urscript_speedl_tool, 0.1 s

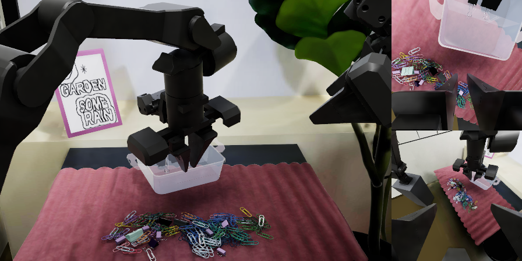R 154 190 449, -67 67 33, 45 0 89, 86. L -12 374 613, 3 99 15, 79 -12 60, 14. Camera 462, 0 45 89, 100 0 0

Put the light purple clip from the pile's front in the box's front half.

speedl(in_tool([0.000, 0.000, 0.000, 0.00, 0.00, 0.00]), a=5) # right
rq_move(0) # right
speedl(in_tool([-0.257, -0.085, 0.052, 0.36, -0.20, -0.47]), a=5) # left
rq_move(214) # left
